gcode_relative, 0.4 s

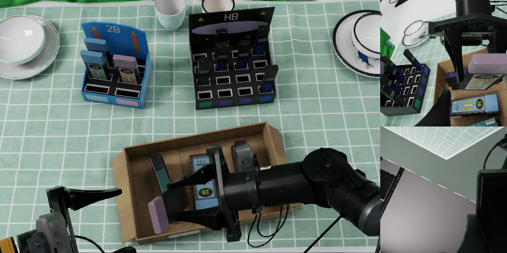R 158 21 201, -6 93 -37, -86 -23 -44, 45. L 109 105 264, 41 -84 -36, -86 -22 -46, 78. Camera 4 -2 851, 39 2 -92, 1 -100 -1

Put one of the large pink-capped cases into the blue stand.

T1 G91 G1 X-0.1 Y0.3 Z-0.2 A0.0 B0.1 C-0.1 S0.0
T2 G91 G1 X0.0 Y0.0 Z0.0 A0.0 B0.0 C0.0 S79.4
